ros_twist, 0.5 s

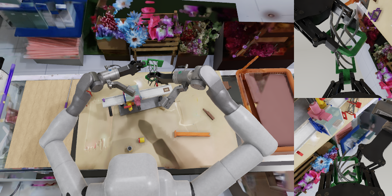R 500 -82 306, 38 67 -64, 8 66 75, 53. L 581 -35 305, 44 -88 -19, -9 17 -98, 14. Camera 41 -40 1125, 40 -1 -92, -3 -100 -1

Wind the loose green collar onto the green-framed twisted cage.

right_twist: {linear: {x: 0.008, y: 0.000, z: -0.001}, angular: {x: -0.22, y: 0.01, z: 0.01}}
right_gripper: {position: 0.012}
left_twist: {linear: {x: -0.008, y: -0.002, z: 0.010}, angular: {x: 0.22, y: -0.02, z: -0.02}}
left_gripper: {position: 0.000}
